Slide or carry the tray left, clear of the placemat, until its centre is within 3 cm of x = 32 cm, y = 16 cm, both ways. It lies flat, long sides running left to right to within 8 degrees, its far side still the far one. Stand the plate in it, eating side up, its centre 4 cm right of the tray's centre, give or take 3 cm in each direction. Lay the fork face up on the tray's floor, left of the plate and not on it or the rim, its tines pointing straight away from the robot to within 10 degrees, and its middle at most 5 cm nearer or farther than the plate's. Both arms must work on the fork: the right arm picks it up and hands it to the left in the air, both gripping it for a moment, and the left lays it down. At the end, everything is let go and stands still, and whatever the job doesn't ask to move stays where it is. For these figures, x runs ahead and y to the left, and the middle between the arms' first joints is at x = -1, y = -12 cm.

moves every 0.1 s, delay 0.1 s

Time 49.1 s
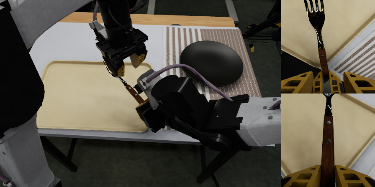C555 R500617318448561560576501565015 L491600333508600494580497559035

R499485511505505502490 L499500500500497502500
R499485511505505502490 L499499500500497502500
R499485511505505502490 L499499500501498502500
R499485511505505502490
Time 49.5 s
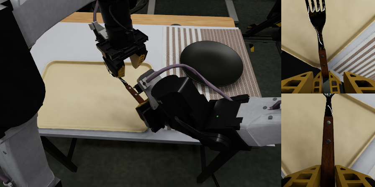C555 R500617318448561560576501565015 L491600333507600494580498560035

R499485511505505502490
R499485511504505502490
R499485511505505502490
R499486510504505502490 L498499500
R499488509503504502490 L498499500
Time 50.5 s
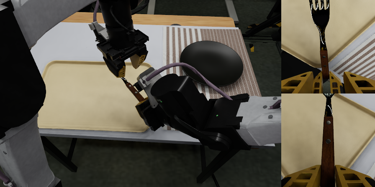C555 R500616319449560561577500564015 L491600333506600494579499561035

R499489507503504502490
R499491506502503502490
R500494504 L500498500
R499495503 L500498500
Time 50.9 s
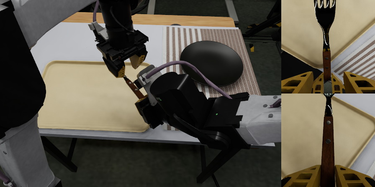C555 R500614321450559563578500562015 L491600333506600494579499562035

R499495503 L500498500
R499495503 L500498500
R500496503 L500498500
R500496502 L500498500
R500496502 L500498500
R500497502 L500498500
R500497502 L500498500
R500497502
R500496502 L500498500
R500497502
R500497502
R500497502
R500497502
R500497502
R500497502
R500497501
R500498501
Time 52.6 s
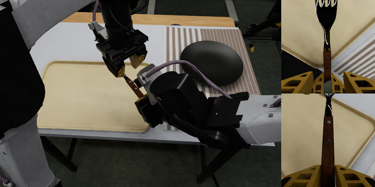C555 R499614321450558564579500562015 L491600333506600495579499562035

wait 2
L500503500501500499500
R500500500 L500507499503500498500
L500515497502501498500
L500522495499503499500
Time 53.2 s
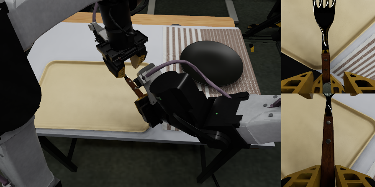C555 R499614321449558564579500562015 L491601333507600498579496561035

L501527495496503500500
L502528495494504501500
L502523496495503501500
L502521497495503501500
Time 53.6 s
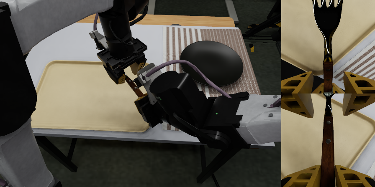C555 R499613321450558564579500562015 L490606332507600498579496561035

L502518496495503501464
L503516497495503501464
L503515497495503500488
L503514497496502500500
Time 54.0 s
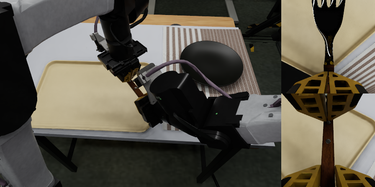C555 R499613321450558564579500562015 L490608332507600497579496561000

L503514497496502500500
L502513497495502501500
L501512498496501501500
L500511499497501502500
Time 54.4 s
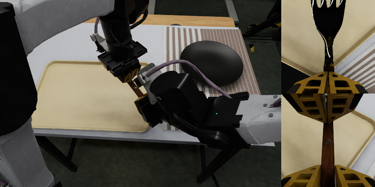C555 R499613321450558564579500562015 L490608332507600497579496561000

R501501500500500499524 L500511499497501502500
R501501500500500499524 L501512498496501502500
R501500500500500500518 L501512498496501502500
R500501499 L501511499496501502500
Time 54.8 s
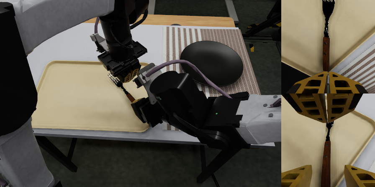C555 R499613321450558564579500561038 L490608332507600497579496561000

R500501499 L501511499497501501500
L501511499497501501500
R511499493 L493508507497501502500
R520496487499501501500 L485504515
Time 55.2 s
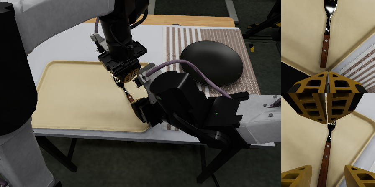C555 R499613321449557565579500561038 L490608332507600497579496561000

R538495484493511510500 L470503520498504501500
R547489486488520520500 L456503522498507501500
R559490490484527526500 L444506516496515501500
R568494493481529529500 L439509512495522501500
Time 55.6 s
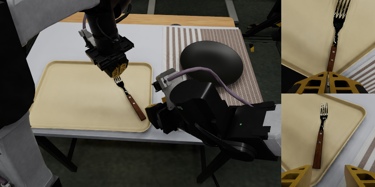C555 R510613316451557566584512553038 L480608337506600495580498561000

R576498499480531529500 L436512508494527500500
R576500501479531530500 L436515504493529500500
R572503502478529531500 L437520500492530500500
R570508501477528531500 L438523498492531500500
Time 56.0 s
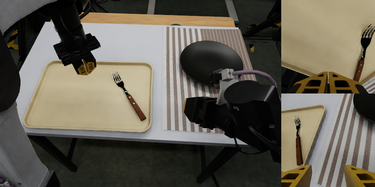C555 R535611316458556572588544517038 L459609339505599490589500545000

R566511505478526530500 L438526496491531499500
R563512508478525531500 L438530493490531499500
R557516517479524531500 L448532493490531499500
R551519523479523531500 L459532494490531498500
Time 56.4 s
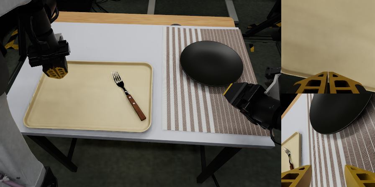C555 R558612321467557575573566482038 L441613340502599486597502526000

R531523524479522531500 L473530495491527498500
R513523524479522532500 L481528496492521498500
R497512522487515525500 L488521496494514498500
R493504521493509517500 L493517495495509498500
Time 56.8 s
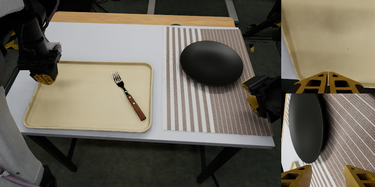C555 R574621331473565571538575446038 L431619339498598480600502500000

R494500512497504510500 L495514496496505499500
R497498507499501506500 L497513496496503499500
R498496504500500504500 L497512496496502499500
R498496503 L497512496496501499500
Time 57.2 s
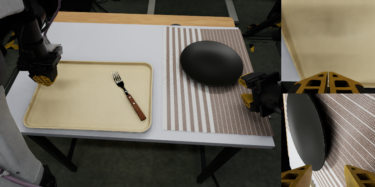C555 R572622334472565571527576441038 L430620338497598479600502495000

R498497502 L497512496496501499500
R498496503 L497512496496501499500
R498496503 L497512496496501499500
R498496503 L497512496496501499500
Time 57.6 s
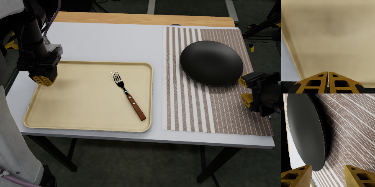C555 R572622334472565571526576441038 L430620338497598479600502495000

R498496503 L497512497496501499500
R498496502 L498511497496501499500
R499498501 L498507498
L499504499
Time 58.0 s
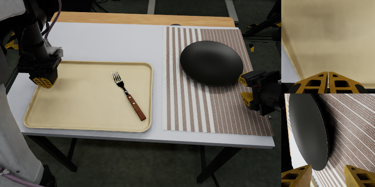C555 R572621335471564571526577441038 L429622338498597477600501494000

L499504499
L499504499
L499504499
L499504499
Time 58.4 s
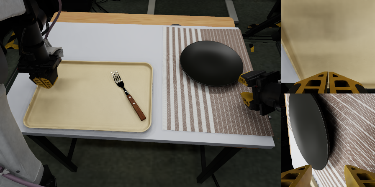C555 R572621335470564571525577441038 L429622338498597477600501494000

L499504499
L499504499
L499504499
L499504499
L499504499
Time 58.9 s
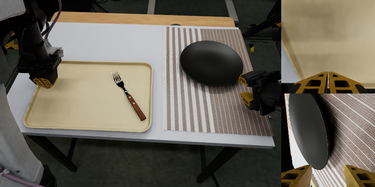C555 R572621335469564571525577441038 L429622338498597476600501494000

L499503499
hold
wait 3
R489496495502494494500
R477492489505489489500
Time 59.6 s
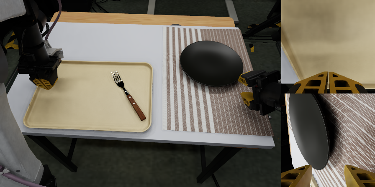C555 R572621335470564570526577441038 L429623337498597475600500494000

R459485482510480481500
R448478478515475474500
R444477477518473470500
R445479478519473468500
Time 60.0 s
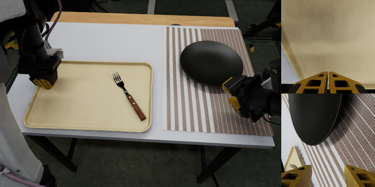C555 R557619327464566565553572455038 L429623337498597475600500494000

R447481479519473467495
R447483481519473467495
R446487483518473466500
R445488484518473466500
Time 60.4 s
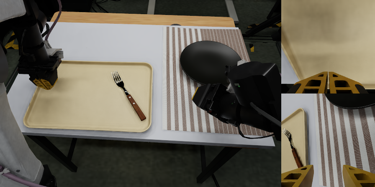C555 R536613319462568563583555490033 L429623337498597475600500494000

R442490487519472467500
R440491489519471469500
R440502494519471469500
R441510499518470469500
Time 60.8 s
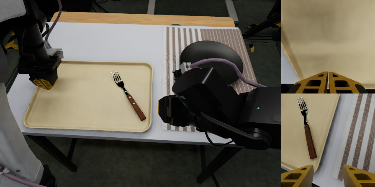C555 R514611314463571560593526527033 L429623337498597475600500494000

R456521504514480477500
R471526507509489486500
R486523508506496494500
R491518507504499498500
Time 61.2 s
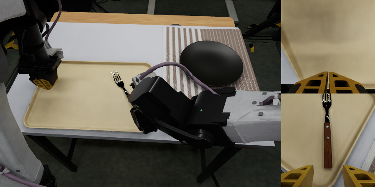C555 R500617315465572559588503548033 L429623337498597475600500494000

R496509504
R498505500
hold
hold
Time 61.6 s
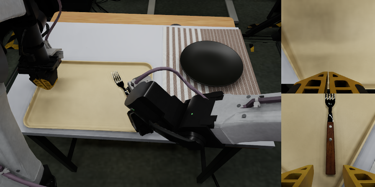C555 R498622317465572560587501550033 L429623337498597475600500494000

hold
R494508507502501501494
R490517515501500501494
R490524516
R493526517500501499500
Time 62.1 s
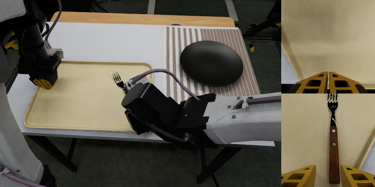C555 R495625319464570561587501550028 L429623337498597475600500494000

R499522513501502498500
R503519509502502498500
R506515506501502498500
R508515504500502497500
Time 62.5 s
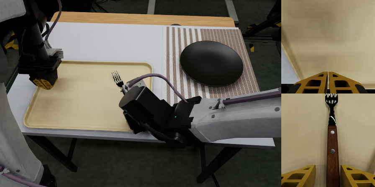C555 R493631323465570562587500549028 L429623337498597475600500494000

R509513502500502497500
R509513502499502497500
R509513501499502497472
R510513501499502497472
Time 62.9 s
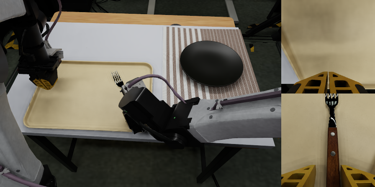C555 R493632323465569563587500549021 L429623337498597475600500494000

R509511501499502497486
R509511501499502497486
R509511501499501497486
R507495502500502499490 L510483504503498499514
R504478504501502501490 L520466507507496498507
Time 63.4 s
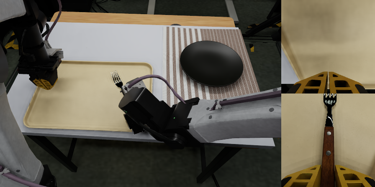C555 R493632323465569563587500549015 L429623337498597475600500494002

R505475501502498502490 L533452507509488498506
R506471498503494504490 L543441509513482499500
R507466498505492506490 L555438507514476499508
R507464498506491506490 L561440504513473498506
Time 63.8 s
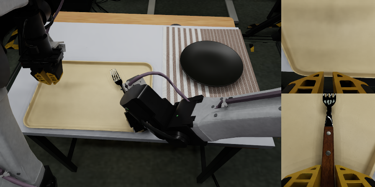C555 R494629323464568564587499550015 L435615336500597475600500500009

R507464499506491505490 L568447500511471497508
R508464499507490505490 L571451498510470497505
R509468498505491504490 L573458496509469498507
R509473498504493503490 L572463495509468498505
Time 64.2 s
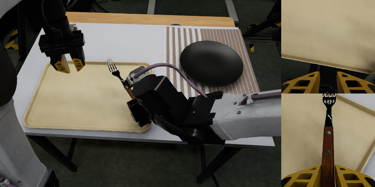C555 R494620324455561565582500557015 L454602336503599483598500521019

R506481497502495502490 L572473494507467498508
R505489496501496502490 L572479494506467499506
R505492496500497502490 L562489496506471499508
R505493497 L552499498505476499506
